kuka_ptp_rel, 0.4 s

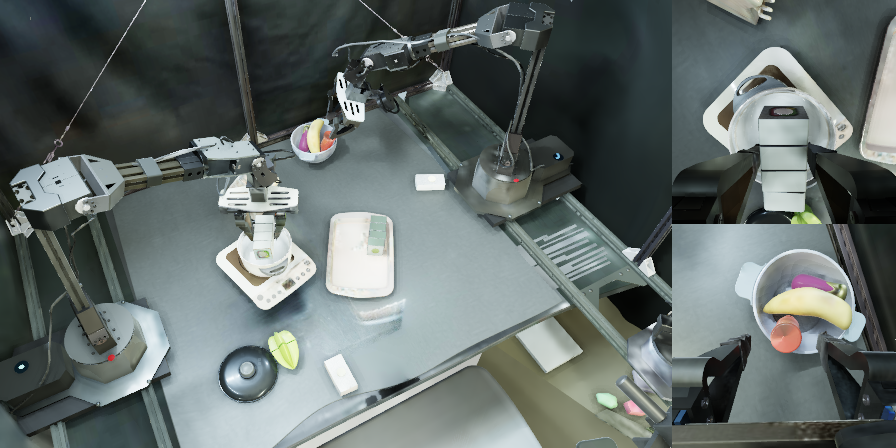R joints -47 2 25 6 41 150, 293 -162 114, 22 30 -93, 93 -35 11, 54. L joints 10 5 16 1 68 -54, 58 115 118, 1 -1 -100, -45 -89 1, 36. Camera -617 302 1005, 55 -29 -78, -46 -89 0

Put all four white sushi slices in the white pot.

R: PTP_REL {A1 0.16, A2 1.66, A3 0.26, A4 0.26, A5 -1.75, A6 -0.44}
R: GRIP(53.6)
L: PTP_REL {A1 0.07, A2 1.07, A3 1.77, A4 0.05, A5 -2.81, A6 0.03}
L: GRIP(0.0)
